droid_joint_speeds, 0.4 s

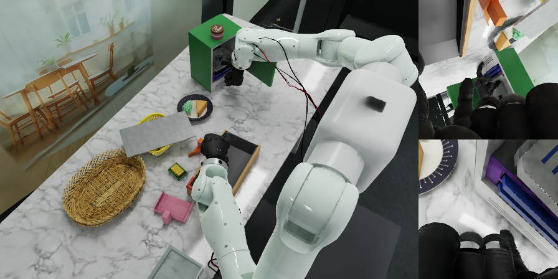R joints -46 -44 35 -69 142 8 -71, 559 -341 76, 89 -12 -45, 44 -11 89, 91, tips -40 -83 201, -26 -202 194, -9 -130 105, 7 -131 92, 23 -123 99. L joints 92 -50 -55 -111 90 -22 9, 340 5 123, 14 -41 -90, 60 -69 41, 58, tips -43 109 208, -43 184 193, -21 130 100, -12 126 86, 11 123 92. Camera 24 545 1079, 32 -48 -82, -83 -55 0

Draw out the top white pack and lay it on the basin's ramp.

[-0.07, 0.08, 0.01, -0.16, 0.02, -0.08, -0.01, 0.02, 0.000, 0.000, 0.000, 0.000, 0.000, 0.000, 0.000, 0.000, 0.000, 0.000, 0.000, 0.000, 0.000, 0.000, 0.000, 0.00, 0.00, 0.00, 0.00, 0.00, 0.00, 0.00, 0.37, 0.000, 0.000, 0.000, 0.000, 0.000, 0.000, 0.000, 0.000, 0.000, 0.000, 0.000, 0.000, 0.000, 0.000, 0.000]
